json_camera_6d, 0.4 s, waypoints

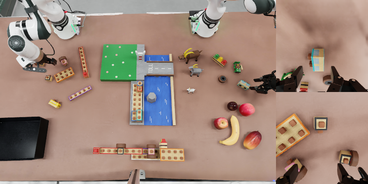R -593 -189 1084, -15 9 98, -99 -9 -14, 80. L 727 -48 1037, -39 1 92, -59 77 -25, 61. Camera 1047, -2 -33 -94
{"right": {"position": [-0.593, -0.189, 1.084], "rotation": [-0.078, 0.992, -0.103, -0.986, -0.093, -0.142], "gripper": 0.080}, "left": {"position": [0.727, -0.048, 1.037], "rotation": [0.709, 0.642, 0.294, -0.589, 0.767, -0.254], "gripper": 0.061}}

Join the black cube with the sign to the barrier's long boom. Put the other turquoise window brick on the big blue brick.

{"right": {"position": [-0.652, -0.208, 1.082], "rotation": [-0.184, 0.979, -0.088, -0.964, -0.197, -0.177], "gripper": 0.080}, "left": {"position": [0.723, -0.052, 1.037], "rotation": [0.709, 0.641, 0.293, -0.586, 0.767, -0.260], "gripper": 0.061}}
